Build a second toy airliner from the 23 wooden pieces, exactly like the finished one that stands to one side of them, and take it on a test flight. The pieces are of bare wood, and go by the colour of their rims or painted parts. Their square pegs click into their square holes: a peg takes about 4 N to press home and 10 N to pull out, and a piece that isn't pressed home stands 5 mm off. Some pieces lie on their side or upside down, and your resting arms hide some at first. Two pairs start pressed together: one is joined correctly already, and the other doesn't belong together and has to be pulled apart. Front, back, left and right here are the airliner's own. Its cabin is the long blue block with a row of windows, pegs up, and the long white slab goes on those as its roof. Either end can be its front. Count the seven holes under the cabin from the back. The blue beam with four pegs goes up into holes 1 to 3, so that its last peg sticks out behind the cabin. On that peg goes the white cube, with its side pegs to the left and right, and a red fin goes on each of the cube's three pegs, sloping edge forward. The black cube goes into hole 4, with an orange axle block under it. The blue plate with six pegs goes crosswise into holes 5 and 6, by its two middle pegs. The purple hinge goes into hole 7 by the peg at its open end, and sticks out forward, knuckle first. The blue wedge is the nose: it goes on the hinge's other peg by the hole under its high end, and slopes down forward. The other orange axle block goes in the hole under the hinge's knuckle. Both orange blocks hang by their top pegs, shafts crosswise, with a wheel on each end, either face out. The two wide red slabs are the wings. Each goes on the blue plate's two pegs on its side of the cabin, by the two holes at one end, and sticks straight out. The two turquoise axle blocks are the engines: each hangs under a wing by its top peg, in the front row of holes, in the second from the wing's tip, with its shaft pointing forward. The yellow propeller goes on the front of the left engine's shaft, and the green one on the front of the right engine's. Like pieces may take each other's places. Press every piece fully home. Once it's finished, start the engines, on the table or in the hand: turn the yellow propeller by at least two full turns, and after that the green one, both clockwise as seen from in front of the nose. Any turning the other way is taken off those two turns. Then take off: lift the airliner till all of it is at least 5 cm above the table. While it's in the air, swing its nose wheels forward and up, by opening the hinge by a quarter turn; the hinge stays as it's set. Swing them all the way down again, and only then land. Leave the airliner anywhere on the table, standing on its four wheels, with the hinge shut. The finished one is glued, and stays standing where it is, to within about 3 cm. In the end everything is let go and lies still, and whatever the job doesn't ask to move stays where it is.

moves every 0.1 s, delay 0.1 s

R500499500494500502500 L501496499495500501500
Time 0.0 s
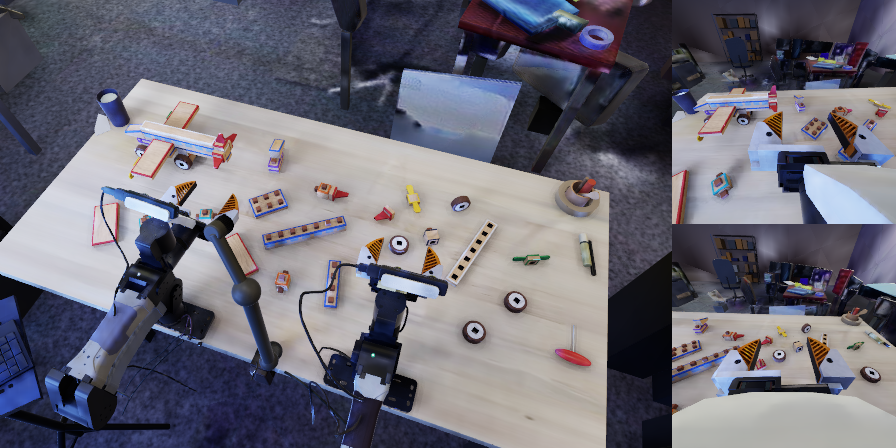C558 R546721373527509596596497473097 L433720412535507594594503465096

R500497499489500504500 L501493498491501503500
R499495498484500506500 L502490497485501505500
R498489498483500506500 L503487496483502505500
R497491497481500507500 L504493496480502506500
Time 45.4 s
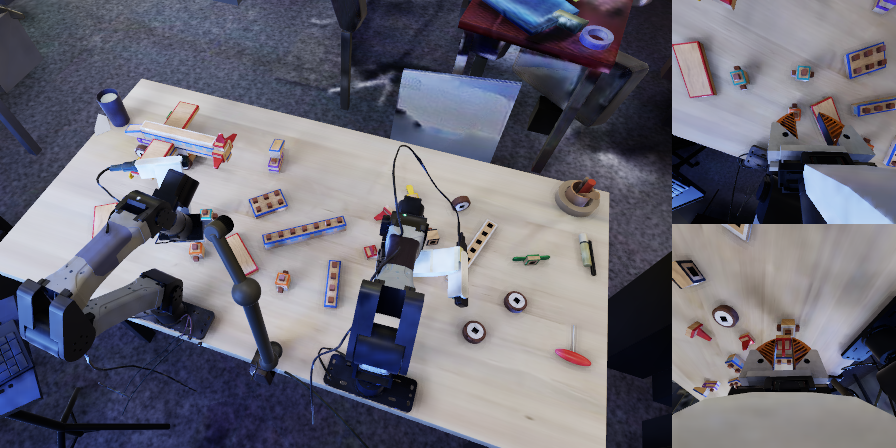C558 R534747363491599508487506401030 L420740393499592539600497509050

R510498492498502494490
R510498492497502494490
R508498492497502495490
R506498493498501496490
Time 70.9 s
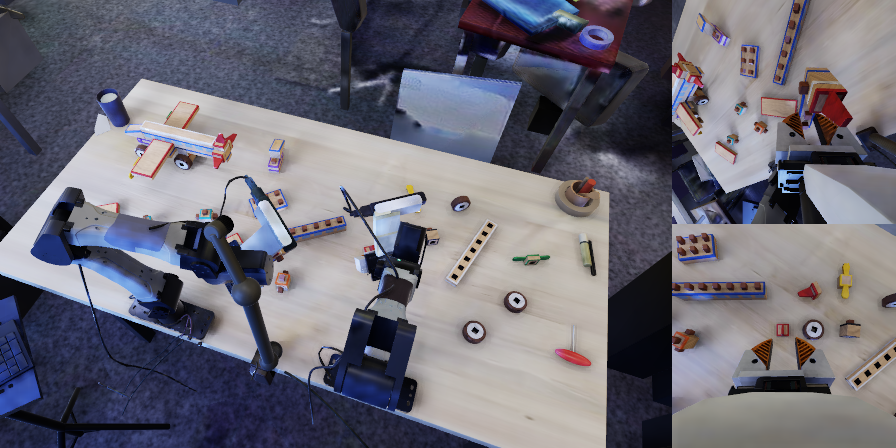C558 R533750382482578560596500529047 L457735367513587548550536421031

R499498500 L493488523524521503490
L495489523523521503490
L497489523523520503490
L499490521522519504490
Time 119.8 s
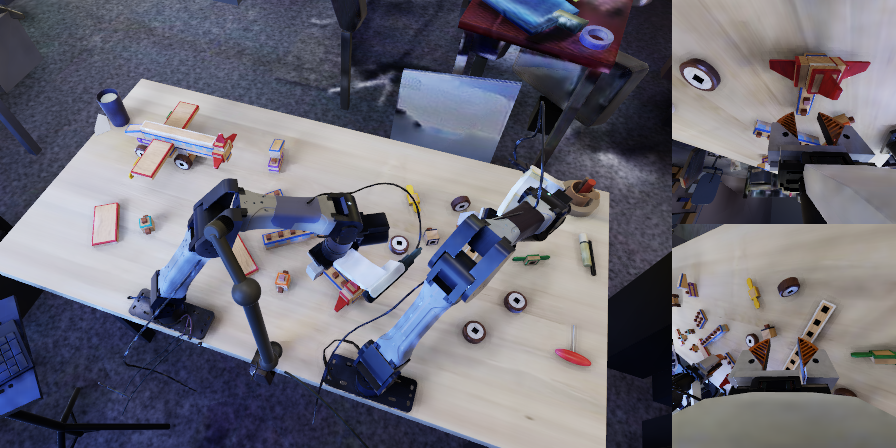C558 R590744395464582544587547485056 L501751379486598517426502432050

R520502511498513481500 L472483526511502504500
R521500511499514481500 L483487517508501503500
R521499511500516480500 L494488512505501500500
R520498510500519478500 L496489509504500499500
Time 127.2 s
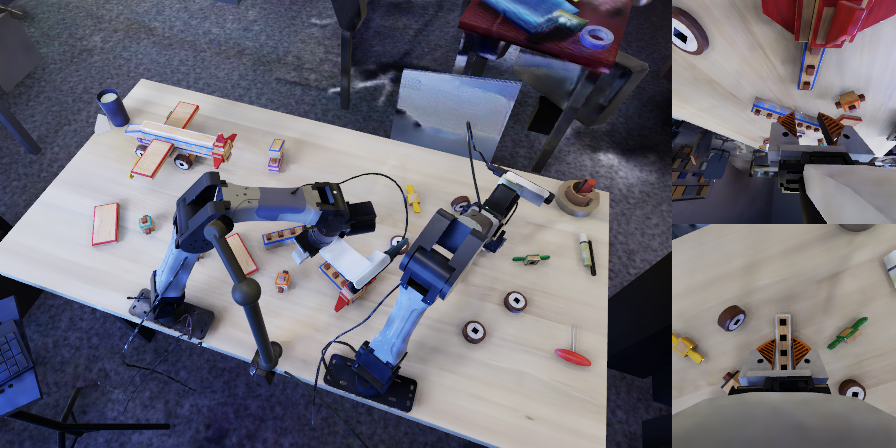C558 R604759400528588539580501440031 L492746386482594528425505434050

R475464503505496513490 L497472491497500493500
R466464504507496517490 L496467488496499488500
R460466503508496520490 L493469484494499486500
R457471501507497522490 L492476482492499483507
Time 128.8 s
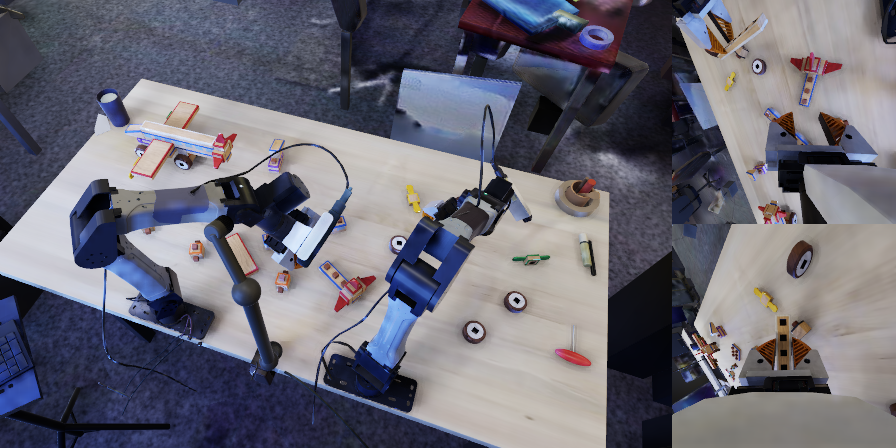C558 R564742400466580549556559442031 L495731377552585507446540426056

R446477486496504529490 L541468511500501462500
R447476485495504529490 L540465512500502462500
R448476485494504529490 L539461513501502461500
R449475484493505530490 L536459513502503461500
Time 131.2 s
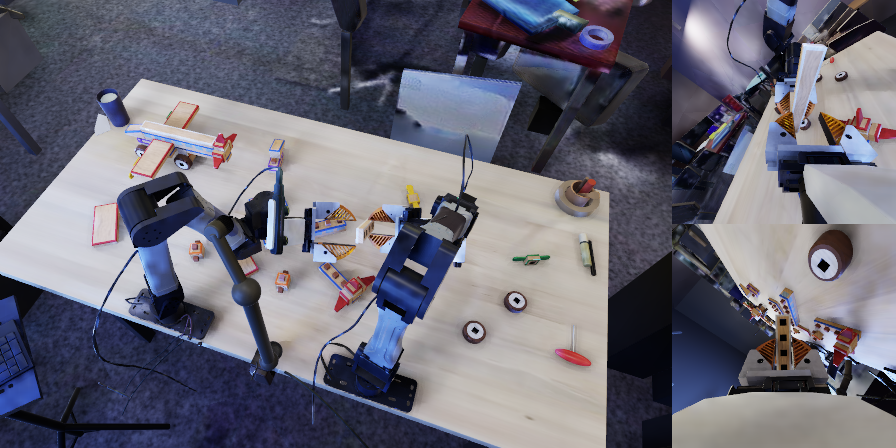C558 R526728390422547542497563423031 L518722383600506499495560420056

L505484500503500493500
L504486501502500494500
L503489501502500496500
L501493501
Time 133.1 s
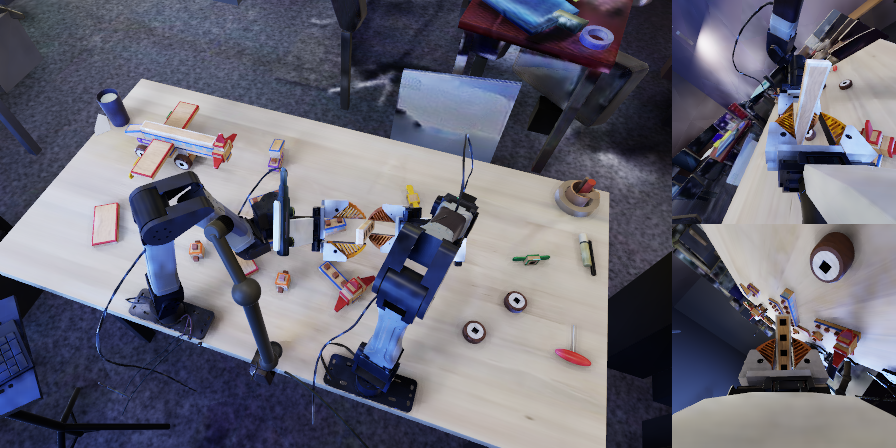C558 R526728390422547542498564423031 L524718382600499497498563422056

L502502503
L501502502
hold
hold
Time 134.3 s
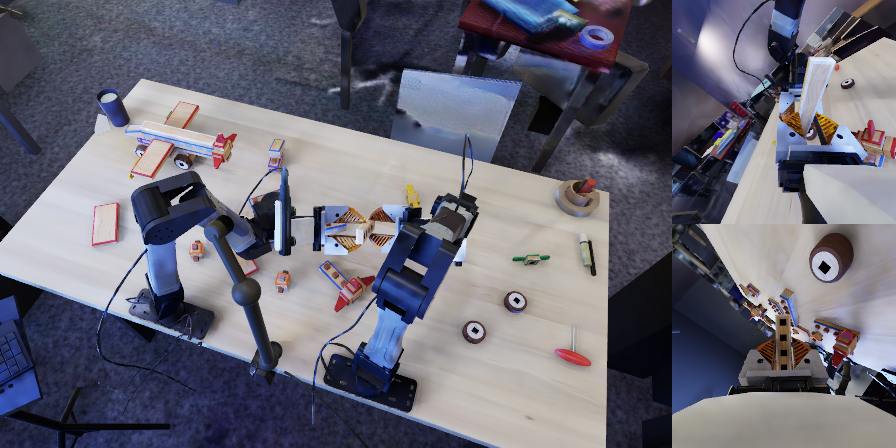C558 R526728390423548542498564423031 L524719383600499498499562422030

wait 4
R500500500500500501521
R500500500500500501521
R500500500500500501519
hold
hold
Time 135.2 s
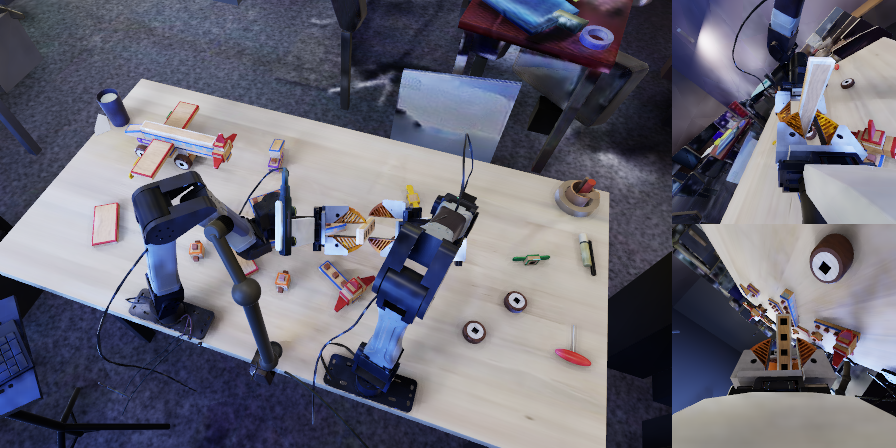C558 R527728390423548542498564423050 L524719383600500498499562422030

hold
R505497498500500500500 L498500501499499504490
R510494495 L496501504497497509490
R514492493 L492501505495496514490
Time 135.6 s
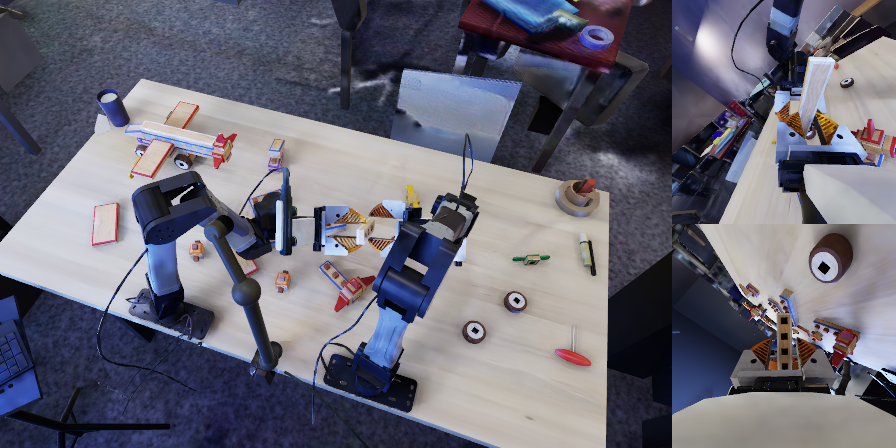C558 R527728390422548541498564423051 L524720383600502498497561421030

R517491489 L490497507495494516490
R512494490 L486503507494493519490
R505497491 L484511508493492523490
R500501493 L480517508492491526490
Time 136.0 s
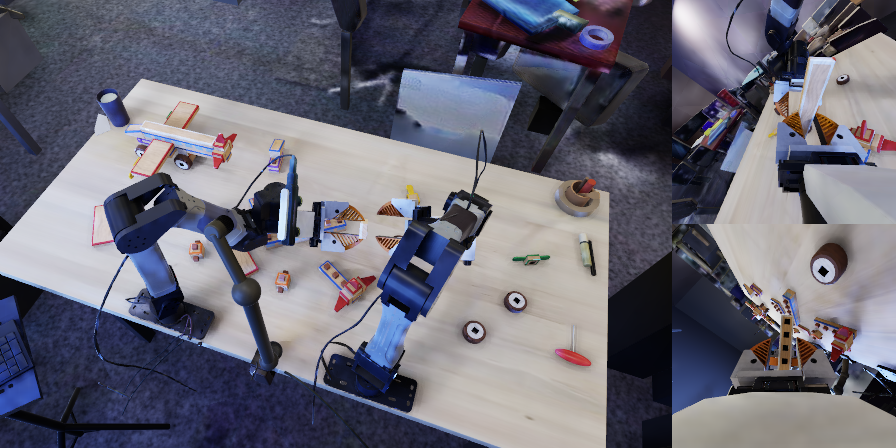C558 R531725389423547543498565424051 L522717383599515501492556417030

R500502495 L477518507491491527490
R501502496 L473517506490490528490
R501502497 L470517505490490528490
R501502497 L467516505489489529490
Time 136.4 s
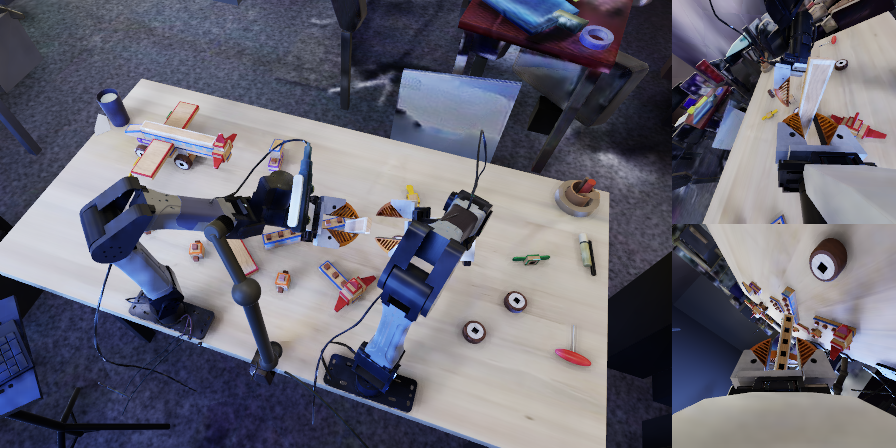C558 R531724388422547542498565424051 L518719385593537506487546412030

R502502498 L465515504489489529490
R502502498 L463514505489488529490
R501502499 L461512505489487528490
L461512507489486528490
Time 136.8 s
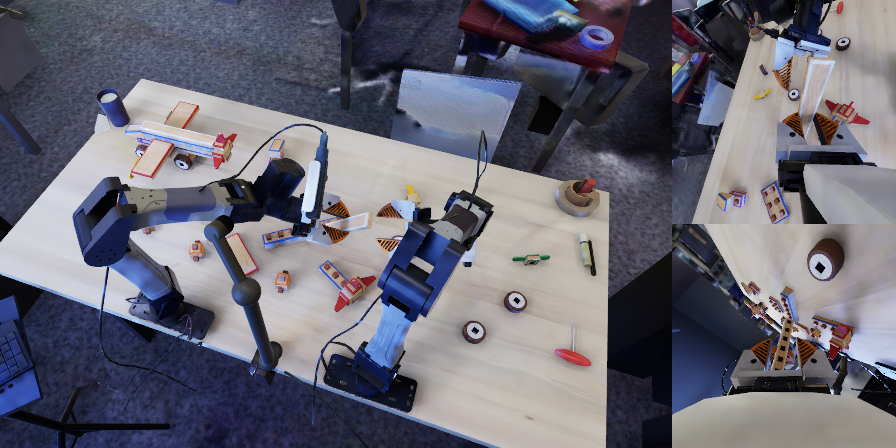C558 R531725388422547541498564423051 L512721387580559509486533407031

L461513509489486528490
L462516511489485529490
L462521512488485530490
L461522512488485530490
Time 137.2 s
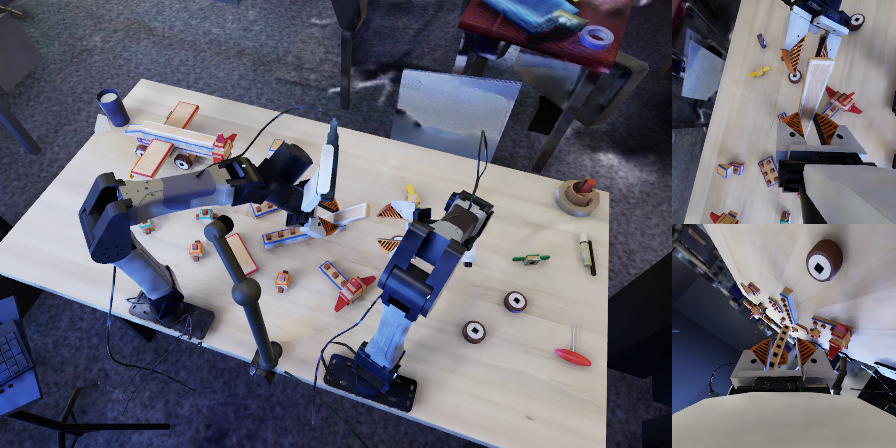C558 R531725388422548541499564423051 L506720390564576512492522403031

L461521513489484530490
L462521513490484529490
L463521514490484529490
L462523515490484529490
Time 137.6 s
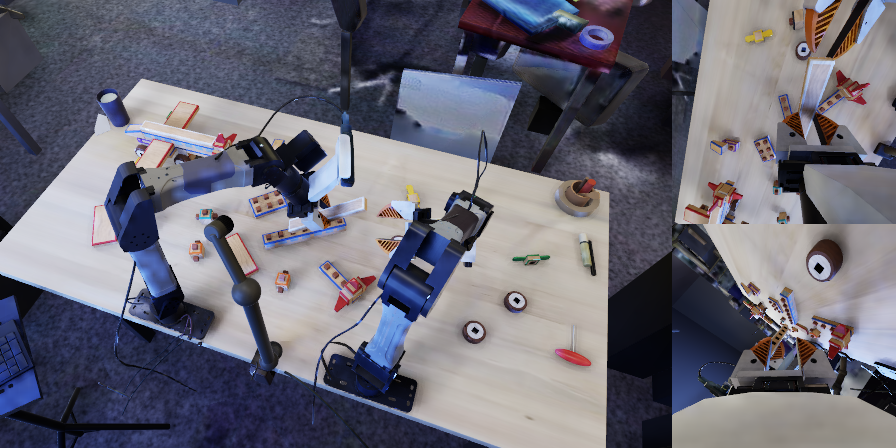C558 R531725388422548541499564423051 L501724396542590511502512401031

L462524516490484530490
L460527516490485530490
L460529515490485530490
L460530512491487528490
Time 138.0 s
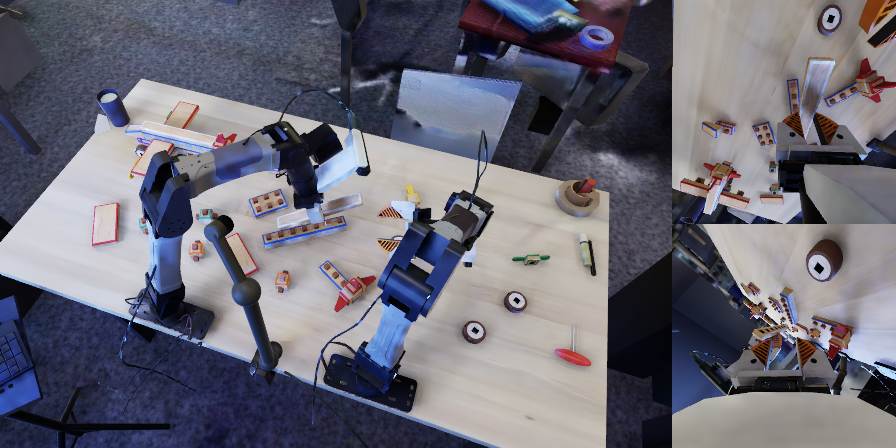C558 R531725388422548541499564423051 L496731403519598508515505401031

L462527508491489525490
L465522504492491522490
L470513500494494517490
L474510498496496513490
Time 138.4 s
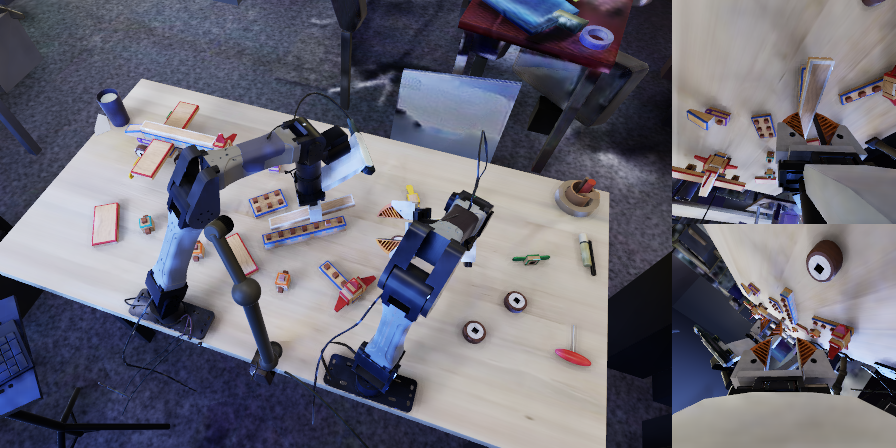C558 R531725388422548541499564423051 L491740408501600502525502403031

L477510496496498511490
L479511496496499510490
L479514496496499510490
L479514496496499510490
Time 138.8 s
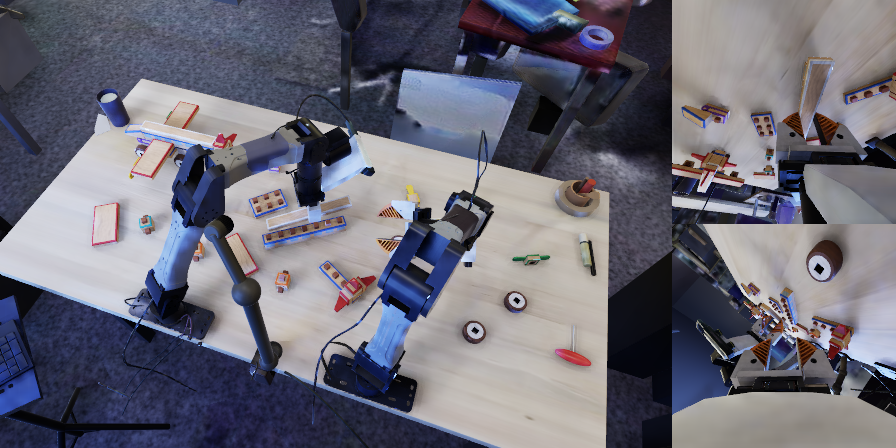C558 R531725388422548541499564423051 L490742409497600501527502404031

L480514496496499510490
L480516496496498510490
L480515496496498510490
L480511496497499509490
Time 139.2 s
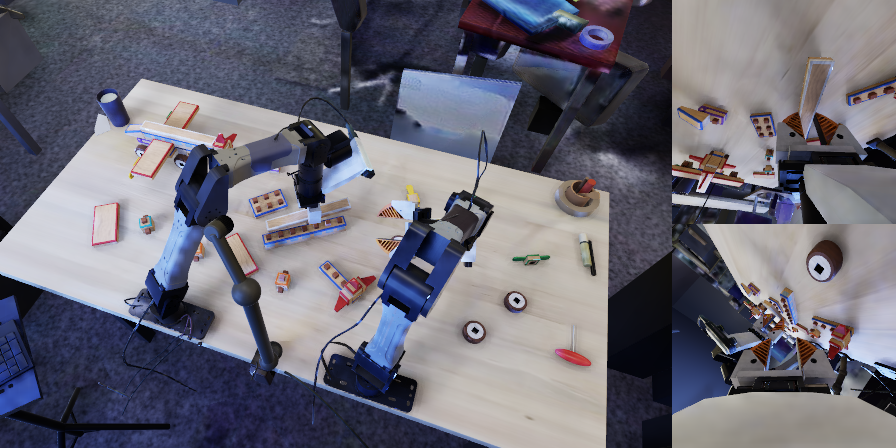C558 R531725388422548541499564423051 L489744409495600500528501404031

L480508495497499508490
L480507495497500508490
L480507494497500508490
L481506494497500508490
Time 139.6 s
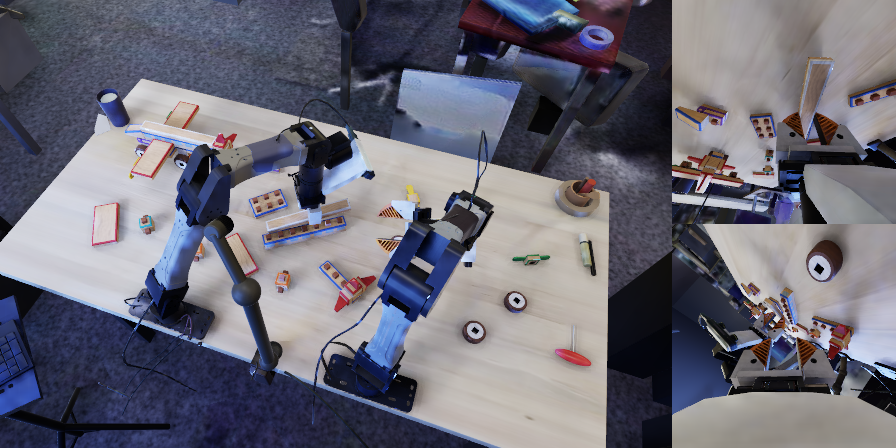C558 R531725388422548541499564423051 L489745410494600500528502404031

L483505494497500507490
L488502495497500505490
L492501496498500503490
L495501497
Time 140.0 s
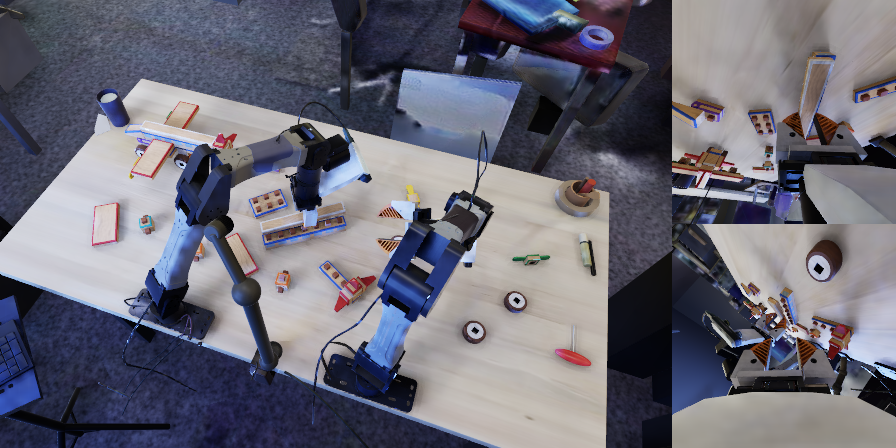C558 R531725388422548541499564423051 L485746409489599498529501404031

L498501498
L499500499
L501499500
hold
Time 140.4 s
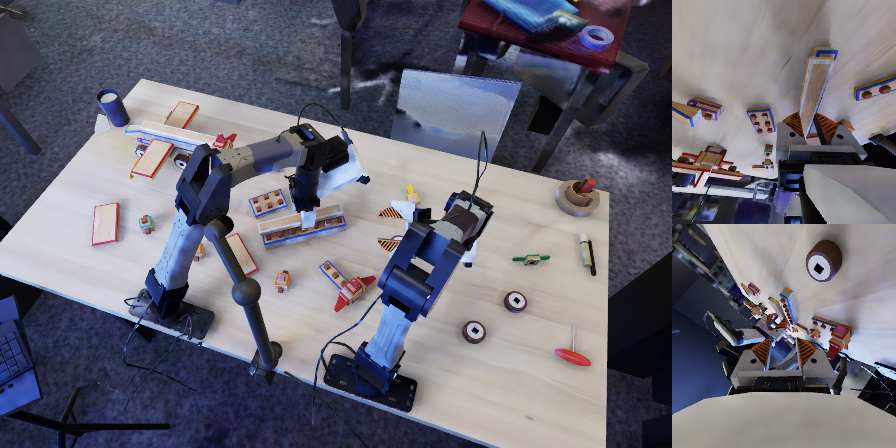C558 R531725388422548541499564423051 L484747408487599497529501404031

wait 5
L503499498
L505499495500500501490
L506499493
L507499492
L509499491
L511499491500499501490
L509499494
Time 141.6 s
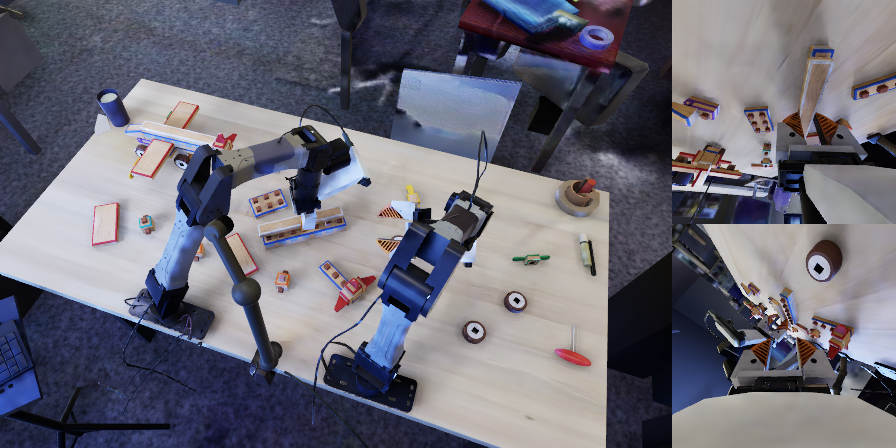C558 R531725388422548541499564423051 L485747406486599496529501404031

L507499496
L505499498
L504499498
L505499498
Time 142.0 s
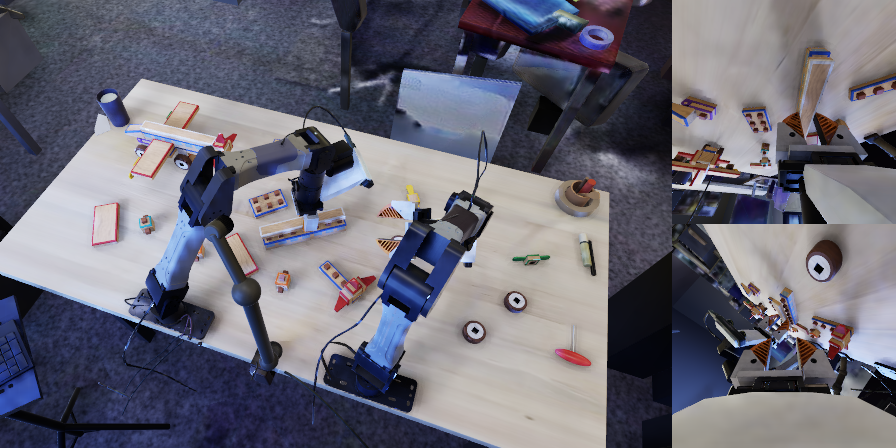C558 R531725388422548541499564423051 L486747405485599496530501404031

L505499499
L505499499
L503500499
hold
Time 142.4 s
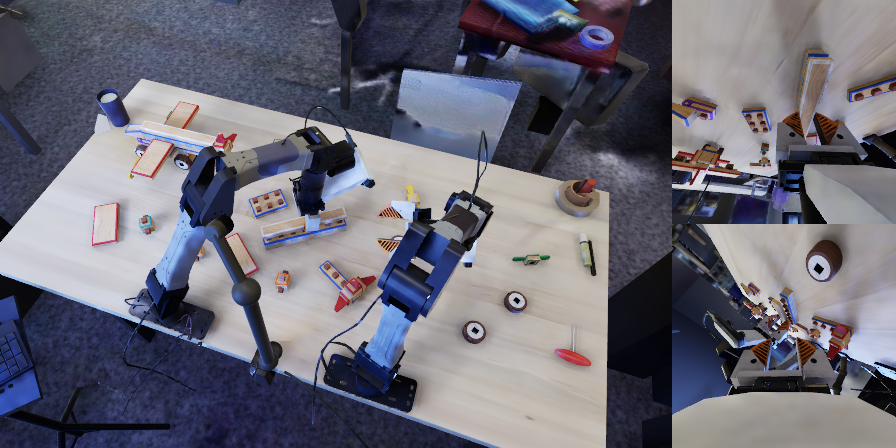C558 R531725388422548541499564423051 L487746405485599496530501405031

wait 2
L500502498
L499503497499501500490
L499503497
L499503497
L499503497
L499503497
L499503498
L499503498
L499502498
L500502499
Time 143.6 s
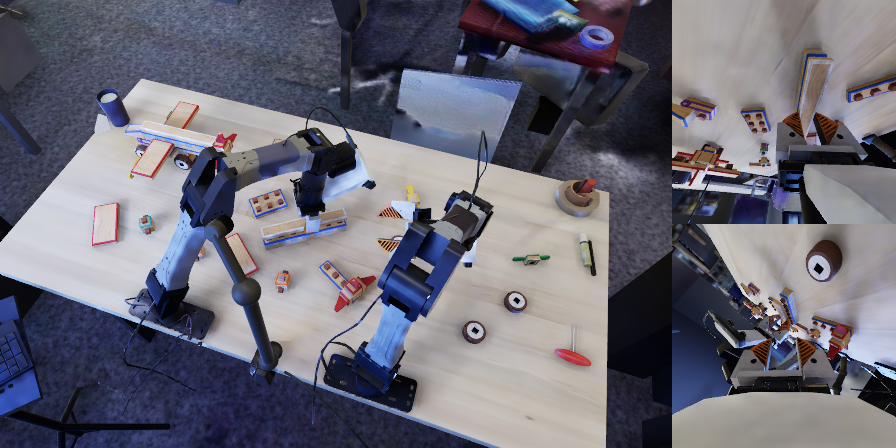C558 R531725388422548541499564423051 L487747404485599496530501405031

hold
hold
hold
hold
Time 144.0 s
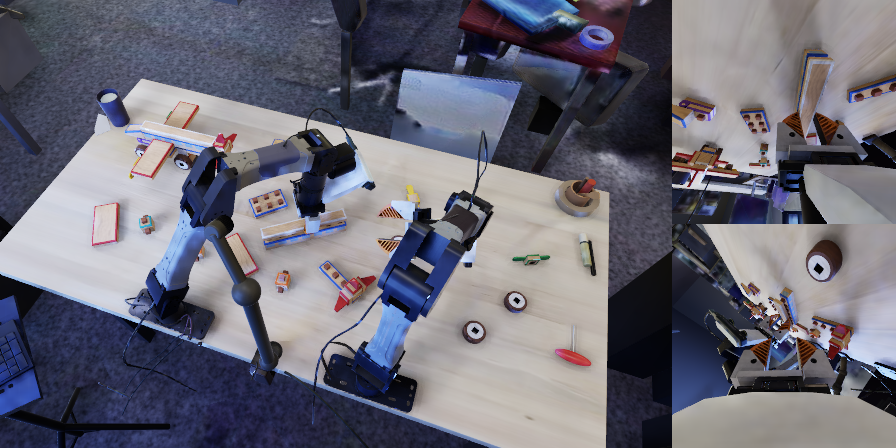C558 R531725388422548541499564423051 L487747404485599496530501405031

hold
hold
L499498499
L500498499
L500498499
L500498499
L500498500
L500498500
L500498500
L500498500
L500498500
L500498500
L500498500
L500498500
L500498500
L500498500
L500498500
L500498500
L500498500
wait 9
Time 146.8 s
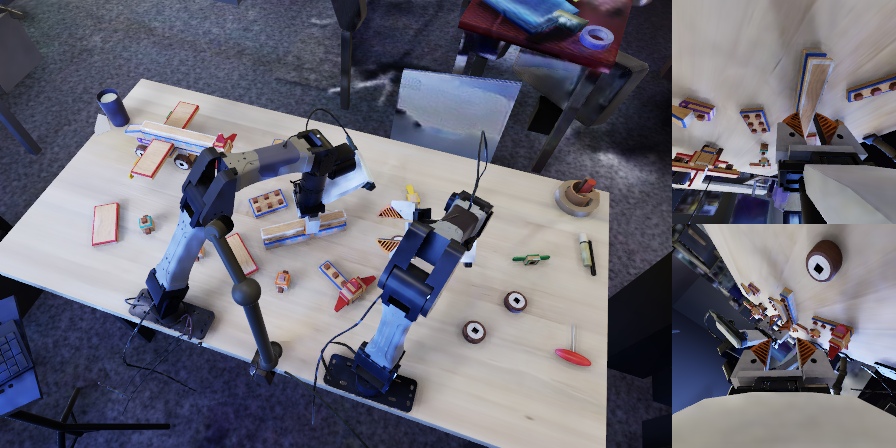C558 R531725388422548541499564423051 L486747404484599496529501404031

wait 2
L500503500500501501490
L499506500499501502490
L499506500
L499509499
L499512499498500503490
L499512499498500503490
L500514500499501502490
L501517500500501501490
L501520500
L501521499498500501490
L501518500
L501519500
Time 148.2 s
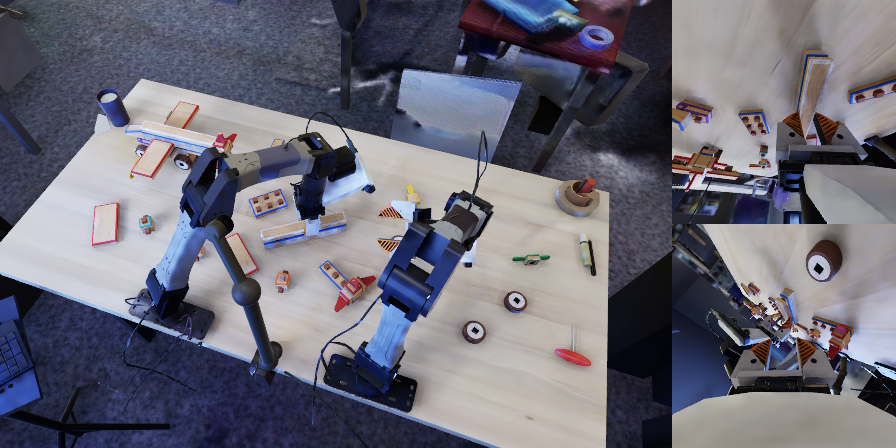C558 R531725388422548541499564423051 L486749404484599496529501404031

L501522500498500502490
L501522500498500502490
L501525499497500502490
L501528499497500503490
L501529499497500503490
L501531499497500503490
L501534499496500503490
L501535498496500503490
L500535498496500503490
L500535498496500504490
L500535498496500504490
L500500500500500500490
hold
L501501501
L501502501
L501502501
L501505501
L501508501
L501512501
L502515500499500500490
L502518500
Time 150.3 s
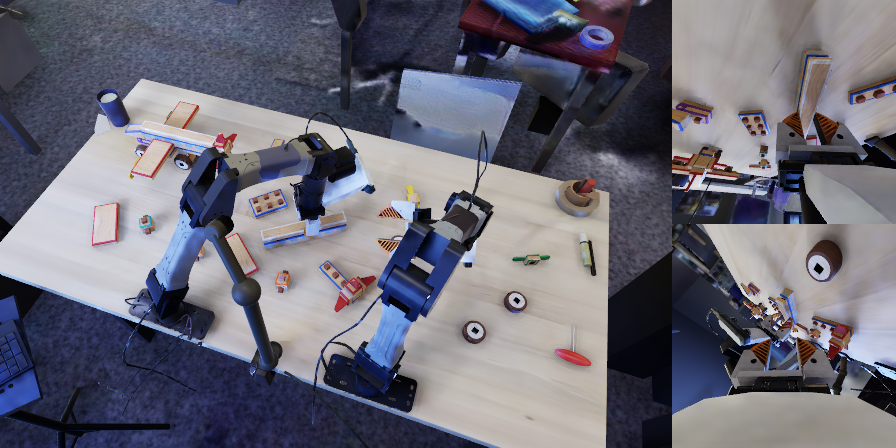C558 R531725388422548541499564423051 L486750404485599496529501404031

L502522499498500501490
L502525499
L502528499497500502490
L501532498497500502490
L501535497496500503490
L501538497496500503490
L501542496495500503490
L501545496495500503490
L501548495494499504490
L501552495494499504490
L501555494493499504490
L501558494493500505490
L500562493492500505490
L500562493492499505490
L500564493492499505490
L500567492492499505490
L500568492492499506490
L501570492492499505490
L501570492492499505490
L501572492491499505490
L501572492491499505490
L501572492491500505490
L501572492491499505490
L501572492491499505490
L501572492491499505490
L501572492491499505490
L501572492491499505490
L501572492491499505490
L501572492491499505490
L501572492491499505490
L501572492491499505490
L501572492491499505490
L501572492491499505490
L500500500500500500490
hold
L499503499
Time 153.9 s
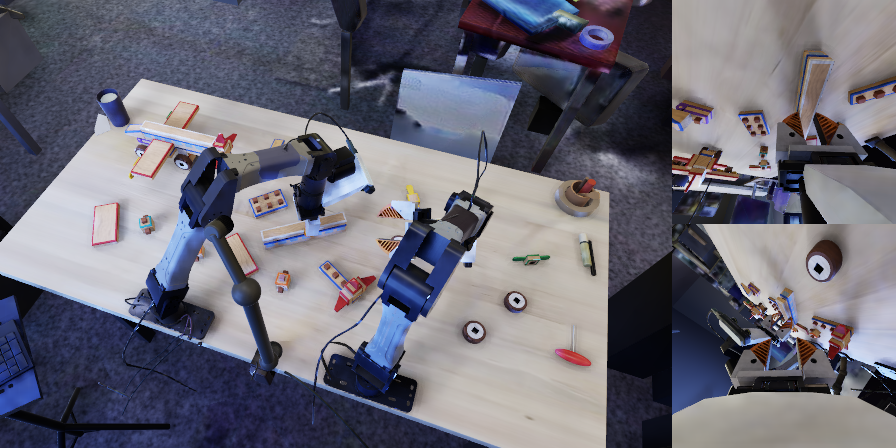C558 R531725388422548541498564423051 L486750404485599497529501404031

L500505500
L500505500
L500508500
L500510500
L500514499
L500517499498500501490
L500521498
L501524498497500502490
L500527498497500502490
L500530497496500503490
L500534496496500503490
L499537495495500504490
L499540495495500504490
L499544494494500504490
L499547494494500505490
L498550493493499505490
L498554493493499505490
L498557492492499506490
L498560491492499506490
L498564491491500506490
L497564491491500506490
L498566490491499506490
L498568490491499506490
L498569490491499506490
L498572490491499507490
L498571490491499507490
L498571490491499506490
L498571490491500506490
L498571490490500506490
L498571490490499507490
L498571490491499507490
L498571490491499506490
L498571490491499506490
L498571490491499506490
L498571490491499507490
L498571490491499506490
L498571490491500506490
L498571490491500506490
L500500500500500500490
hold
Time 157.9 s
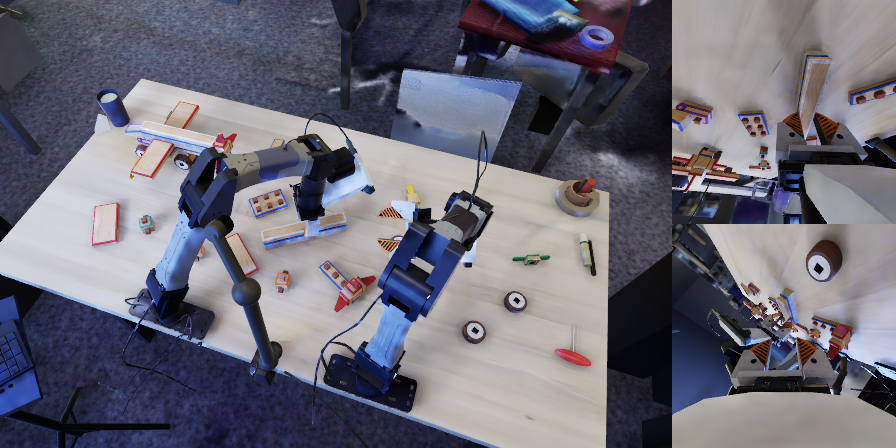C558 R531725388422548541498564423051 L487750404486599497529501404031

L499504499
L500505500
L500505500
L501504501500500500521
L502503502501500500521
L503496502501500500519
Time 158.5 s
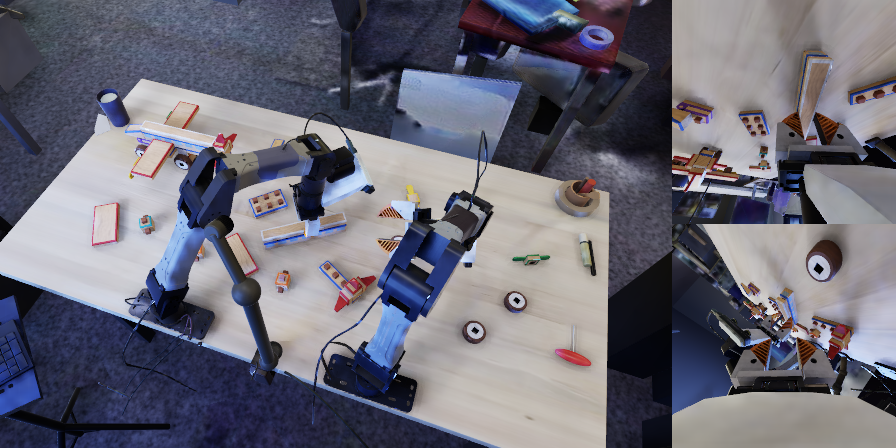C558 R531725388422548541498564423051 L487750404486599497529502404041

L504489502
L499491508498496499500
L492496513496491498500
R495502502500496495460 L482505516493487499500
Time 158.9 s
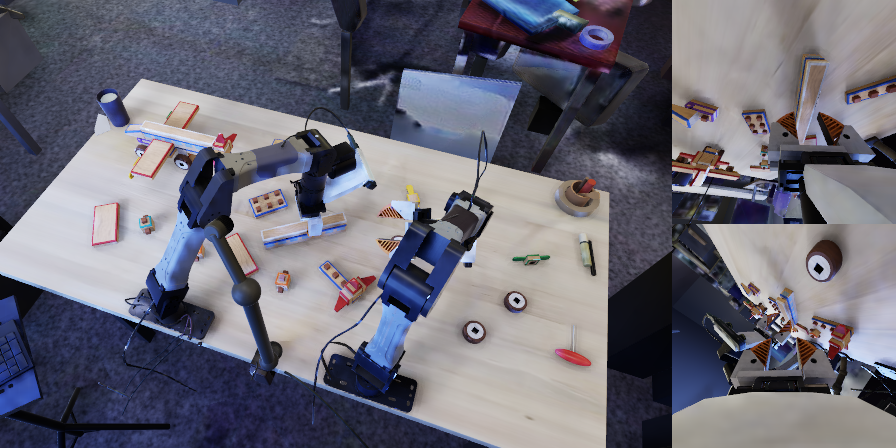C558 R531725388422548541498564423051 L488746405488599498529502404050

R490504505501491492460 L477510520492484499500
R486507508501486487467 L477512520491482499500
R485508511502482483488 L478515517490482499500
R487511512502481481500 L479517514490482499460
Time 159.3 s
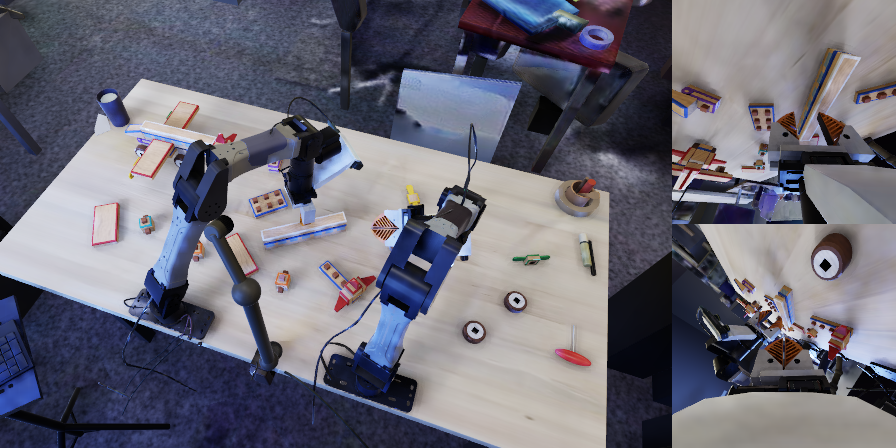C558 R527726389422551535508564424001 L482746412492599492543496410050

R488514511501481480500 L479519513490482499460
R488516510500480480500 L478521512490481499467
R489516509500480479500 L478523511489480499488
R489516509500480479500 L478524511490480499500
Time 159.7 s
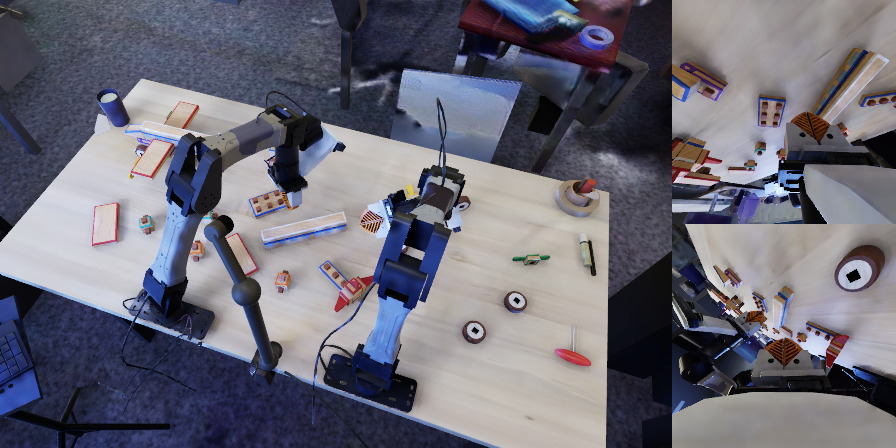C558 R521728393425563520534562430000 L475747418497599485558490419001

R490515508500480478500 L479523512490479499500
R491515508501480478500 L479522511491479499500
R492515508501480478500 L479521511491478499500
R493515508501481477500 L479520510491477500500
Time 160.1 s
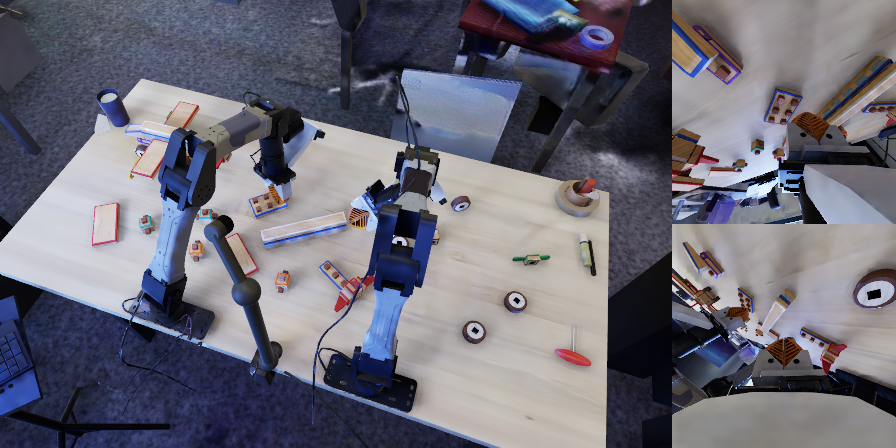C558 R514732396435576506559555441000 L468749423503598480572484433000

R494514509501481477500 L480519509491476500500
R495513510502481477500 L481517508491474501500
R496512510502481477500 L482515506492473501500
R497512510502481477500 L485512504492472502500
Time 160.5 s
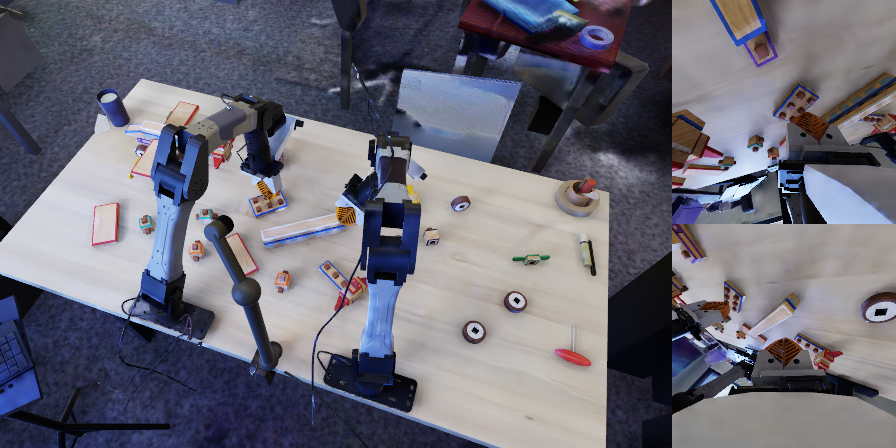C558 R509735399450587495579543456000 L461750427509597477585481452000

R498511510503481476500 L488509502493471503500
R499510511503481476500 L495500499495470503500
R499509511503482476500 L501494496496470503500
R501507512503482476500 L507486493498472503500
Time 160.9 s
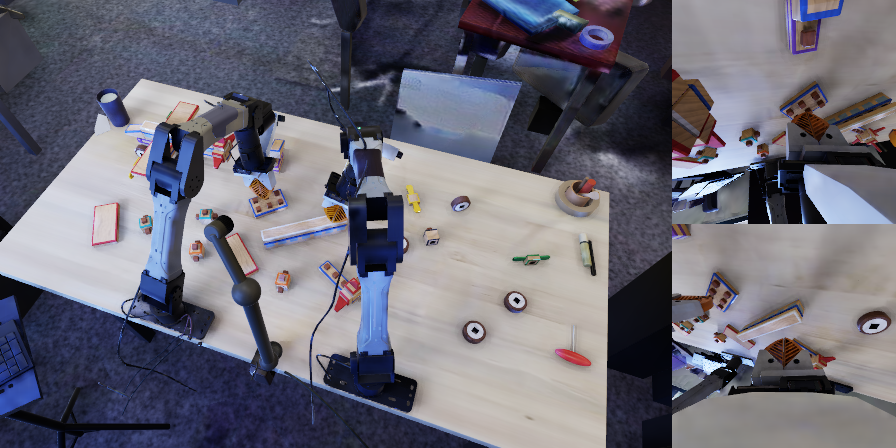C558 R504738401469594489593528474000 L458751428512596475596482476000

R502507512503482475500 L511479493500474502500
R504512510503485478500 L514477490500476501500
R507518509502487480500 L517479485498479500500
R510515506501492485500 L518482481497481500500
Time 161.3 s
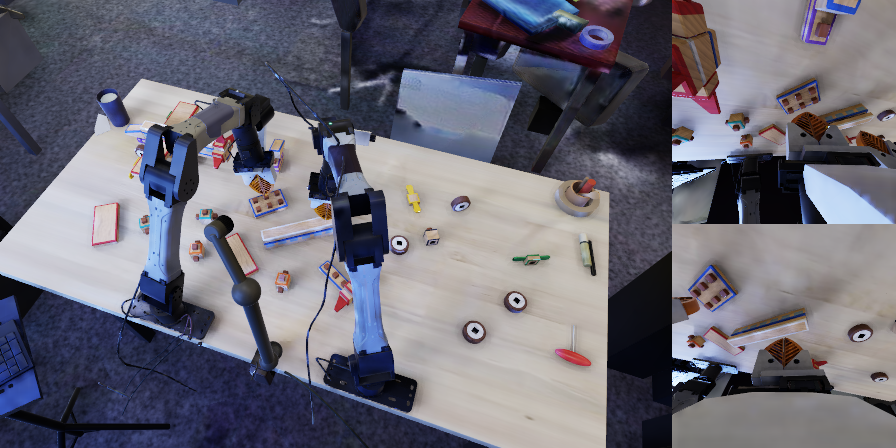C558 R500741404488599488599511492000 L460744427515597480599484499000

R512510507502496489500 L517483479496482500500
R511503508503498493500 L518482473495481500500
R509500508503499494500 L520479468494480499500
R507500508503499495500 L515485474494484499500
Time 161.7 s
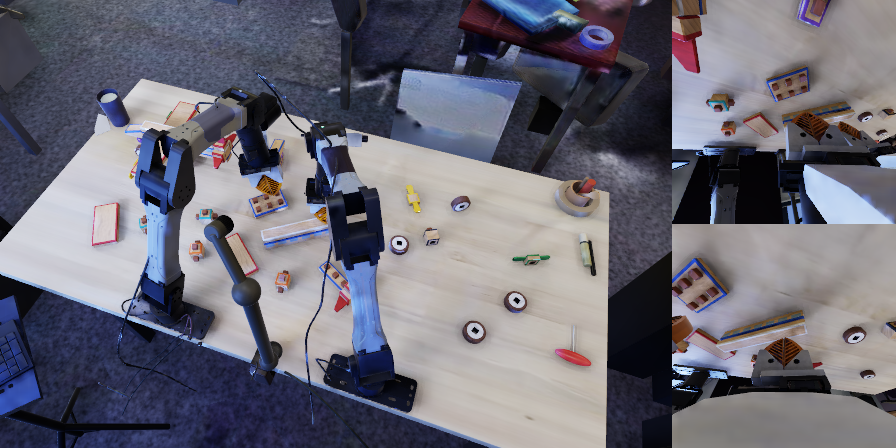C558 R501744403495599486600504496000 L466738422518597482598484515000

R507499508503499495500 L514489472493484499500
R505500507503499496500 L512493470491484499500
R503500505502499498500 L510501464489484500500
R501501503 L510505462488486500500
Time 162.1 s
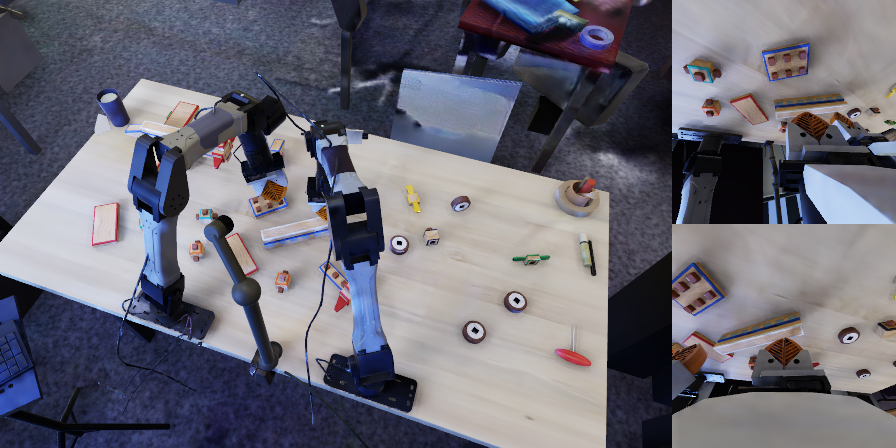C558 R503744405499599488600501497000 L470733413522596480595485528000

R500501502 L505513468488488501500
R499501502 L501517476490491502500
L500518483492493502500
L501513489495495501500
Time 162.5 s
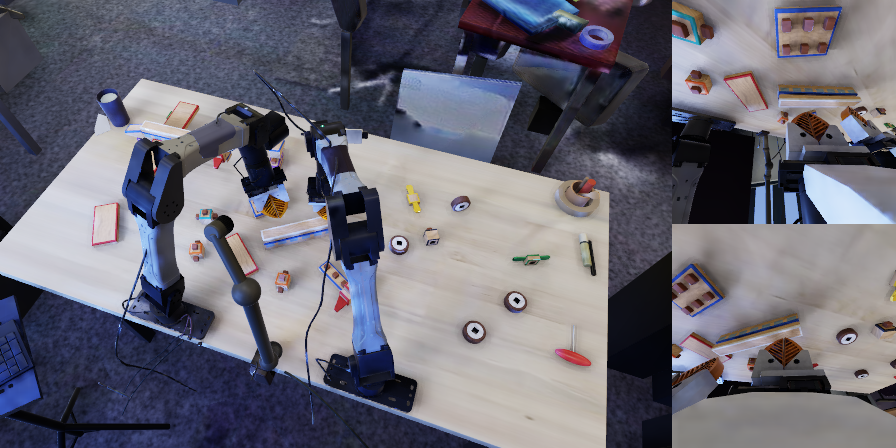C558 R503744405500599488600500498000 L471737403521594472592491538000

L502511493496496500500
L501511495497497500500
L500512494497498500500
L500512494497498500500
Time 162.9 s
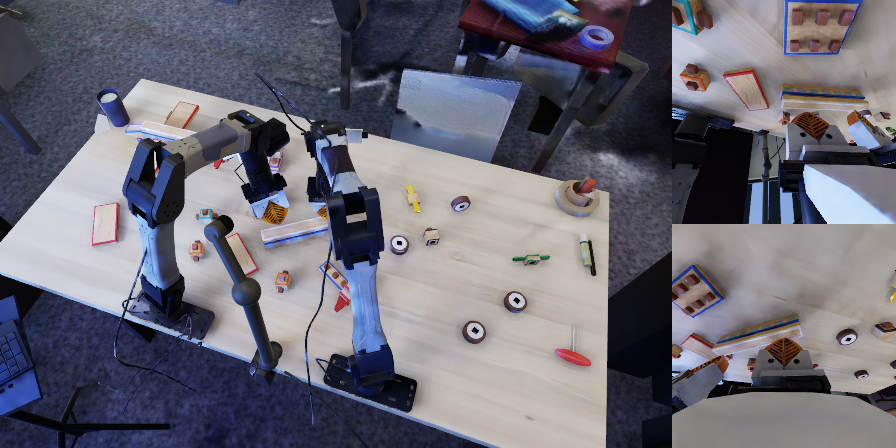C558 R503744405500599489600500498000 L470740401521593469591493541000

L500512495498498500500
L500511495498498500500
L500512495497498500500
L501509495
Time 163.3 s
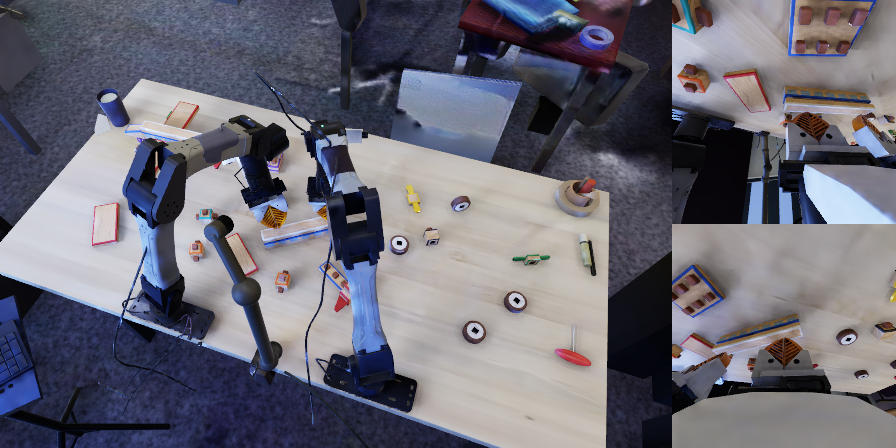C558 R503744405500599489600500498000 L470743399520593468591495541000

L502506496
L501505497
L501504497
L501504496
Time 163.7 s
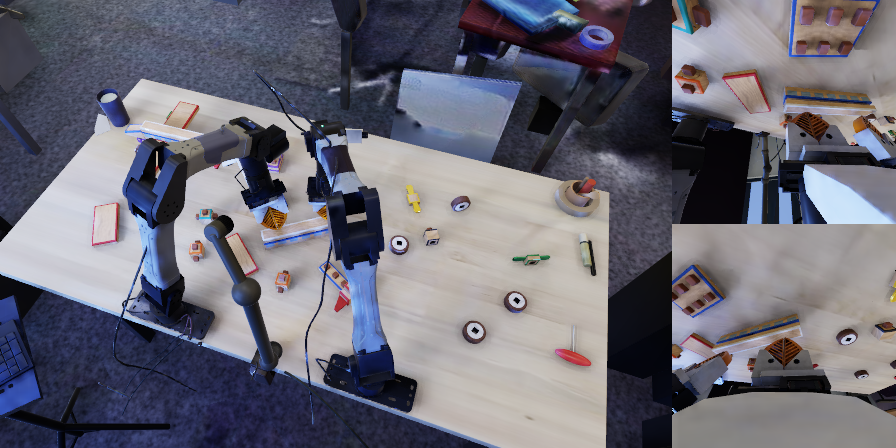C558 R503744405500599489600500498000 L470744399521593468591494542000

L501504496
L500504497
L500503498
L500502499
L500502499
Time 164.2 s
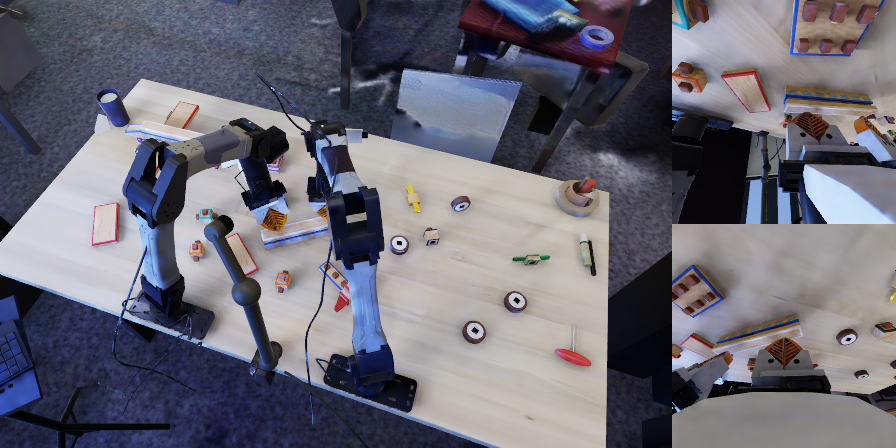C558 R503744405500599489600500498000 L470744399521592467590494543000

L500502499
L499502499
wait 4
R500503500 L500503500
R500506500 L500506500
R500507500 L500507500
R501509499 L500507501
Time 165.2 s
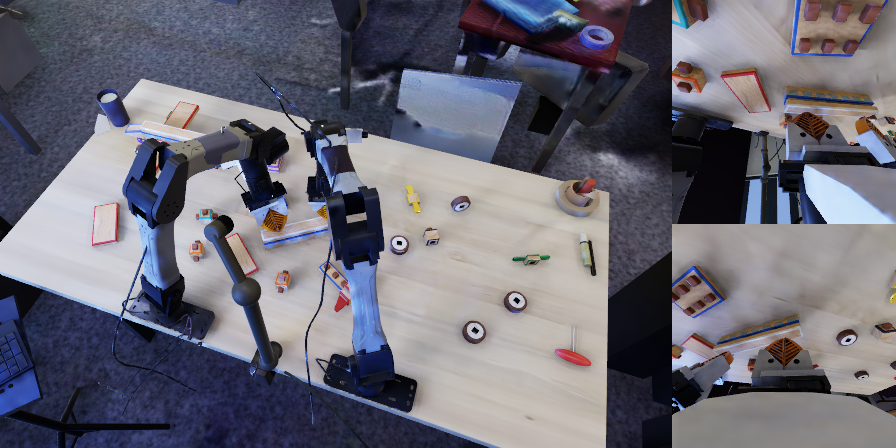C558 R503744406500599490600500498000 L470745398521592467590495543000

R501513496498500499500 L499509502501501502500
R502516493496500499500 L497510503501501503500
R502516493495500499500 L496510503501501503500
R502517492495500498500 L494511504502501504500
